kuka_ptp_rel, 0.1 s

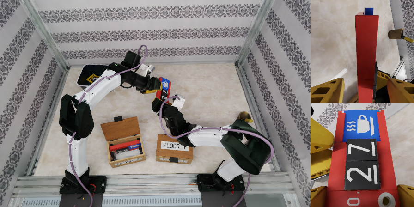R joints 48 86 33 36 30 51, 335 -61 155, 93 28 -25, 6 -77 -64, 70. L joints -29 118 107 -46 41 -24, 388 -34 190, 4 -77 -64, -31 -62 72, 44. Camera -167 -41 893, 56 2 -83, -1 -100 -3

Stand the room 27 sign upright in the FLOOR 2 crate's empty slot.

R: GRIP(58.7)
L: GRIP(44.1)
